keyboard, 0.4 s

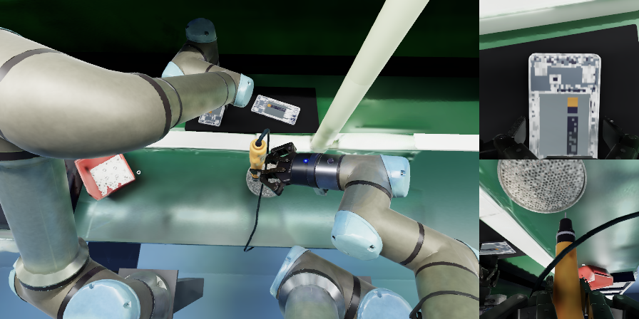R 39 593 252, -77 56 31, -37 0 -93, 31. L -101 753 565, 1 100 0, -98 1 21, 87. Camera 783, -1 91 42, 100 1 0

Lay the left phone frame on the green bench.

R> x31 L> f4
